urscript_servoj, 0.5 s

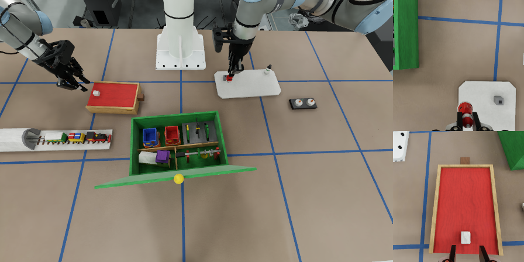R joints 37 -105 115 -40 121 -14, 307 -401 109, 2 34 -94, 100 -6 0, 37. L joints -25 -111 -127 -75 -107 15, 300 205 171, 0 0 -100, -100 -6 0, 18. Camera 804 7 707, -41 7 -91, 6 100 5
servoj([0.6510, -1.8319, 2.0017, -0.6993, 2.1117, -0.2498]) # right
rq_move(146) # right
servoj([-0.4402, -1.9458, -2.2124, -1.3062, -1.8714, 0.2533]) # left
rq_move(204) # left

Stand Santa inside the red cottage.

rq_move(145) # right
servoj([-0.4785, -2.0551, -2.1289, -1.2718, -1.8974, 0.2842]) # left
rq_move(255) # left
